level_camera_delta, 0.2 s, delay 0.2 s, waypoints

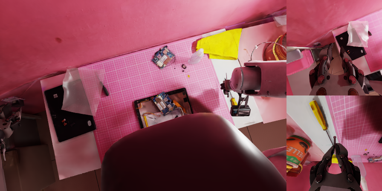R 362 957 186, 8 100 5, -100 8 -2, 4. L -448 797 76, 5 71 70, 100 0 -7, 21. Camera 1015, 0 99 16, 100 0 0

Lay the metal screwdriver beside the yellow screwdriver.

R537500498498493497496 L500500500500500500501
